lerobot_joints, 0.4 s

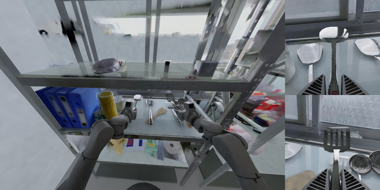R joints -70 -22 12 -143 24 -52 -3, 597 -275 104, 94 8 -33, 11 -99 10, 20. L joints 53 16 18 -142 -39 68 41, 593 92 85, 89 -11 -45, -15 -99 -6, 26. Base. Camera 52 22 541, 87 -1 -50, -1 -100 1
{"right_j1.pos": -69.9, "right_j2.pos": -21.9, "right_j3.pos": 11.6, "right_j4.pos": -142.9, "right_j5.pos": 23.8, "right_j6.pos": -52.0, "right_j7.pos": -3.3, "right_grip.pos": 16, "left_j1.pos": 52.6, "left_j2.pos": 15.7, "left_j3.pos": 17.8, "left_j4.pos": -142.4, "left_j5.pos": -39.4, "left_j6.pos": 67.6, "left_j7.pos": 41.5, "left_grip.pos": 22, "forward.pos": 0.0, "left.pos": 0.0, "turn_left.pos": 0.0}

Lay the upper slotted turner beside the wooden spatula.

{"right_j1.pos": -69.9, "right_j2.pos": -21.9, "right_j3.pos": 11.6, "right_j4.pos": -142.9, "right_j5.pos": 23.8, "right_j6.pos": -52.0, "right_j7.pos": -3.3, "right_grip.pos": 0, "left_j1.pos": 49.3, "left_j2.pos": 8.9, "left_j3.pos": 19.7, "left_j4.pos": -136.9, "left_j5.pos": -39.4, "left_j6.pos": 69.9, "left_j7.pos": 45.9, "left_grip.pos": 0, "forward.pos": 0.0, "left.pos": 0.0, "turn_left.pos": 0.0}
